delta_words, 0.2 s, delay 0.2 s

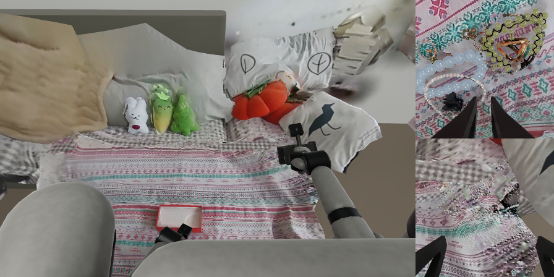R 335 621 528, 13 66 74, 98 -22 2, 89. L -125 861 196, 0 100 0, 90 0 -43, 14. Base. Camera 901, 0 72 69, 100 0 0

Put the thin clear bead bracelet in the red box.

R right 0 L down 8 tipaway 0 close 1
